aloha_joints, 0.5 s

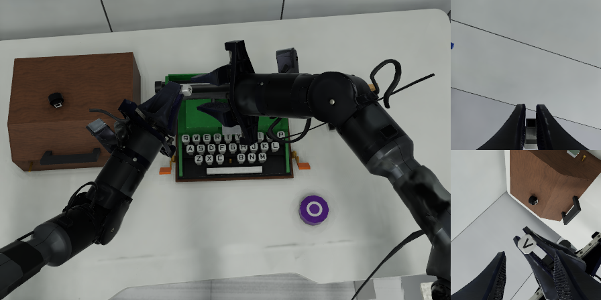R joints 29 94 -83 45 43 70, 367 -10 309, 38 74 -56, -76 -10 -65, 36. L joints -35 95 -42 -6 -53 -105, 385 41 280, 84 -53 7, 12 32 94, 8. Camera 23 -17 946, 37 -2 -93, -7 -100 0
[-0.619, 1.666, -0.734, -0.099, -0.930, -1.841, 0.08, 0.499, 1.648, -1.457, 0.780, 0.757, 1.223, 0.35]

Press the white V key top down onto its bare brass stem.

[-0.619, 1.666, -0.734, -0.099, -0.930, -1.841, 0.00, 0.504, 1.669, -1.490, 0.740, 0.779, 1.295, 0.36]
